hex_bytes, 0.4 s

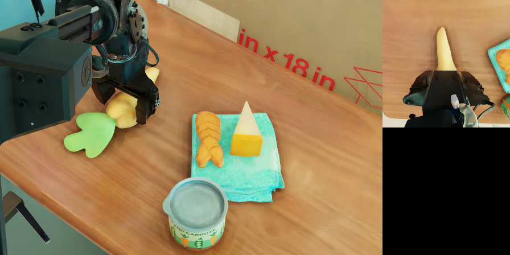R -83 575 428, -1 100 -1, 85 0 -53, 51. Camera 606, 0 83 56, 100 0 0

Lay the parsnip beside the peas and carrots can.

80080081E7FC7FC819D4E
